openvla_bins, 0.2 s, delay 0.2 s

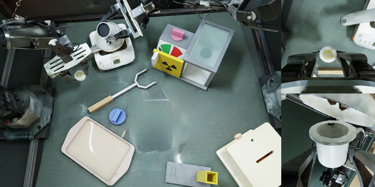R -120 -226 744, -87 40 29, 42 90 3, 53. L -215 -63 744, 7 36 93, 85 -51 13, 36. Camera 732, -7 -36 -93

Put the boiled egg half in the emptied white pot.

130 140 84 186 122 124 173 128 128 128 128 128 128 122
